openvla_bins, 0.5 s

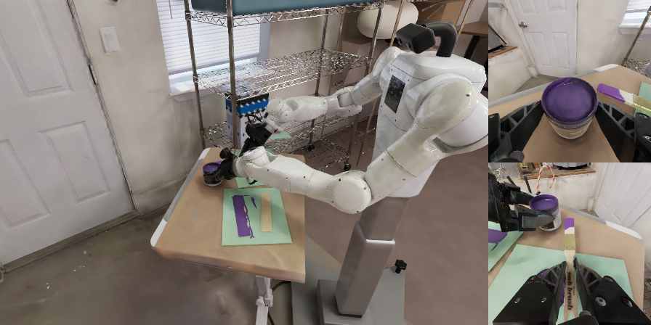R -12 -22 1179, -63 75 19, -35 -50 79, 13. L -124 44 1086, -70 16 70, 58 -43 69, 73. Camera 666, 0 -84 -54

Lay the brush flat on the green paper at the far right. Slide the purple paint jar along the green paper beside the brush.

89 137 125 129 111 115 0 128 133 127 128 128 128 163
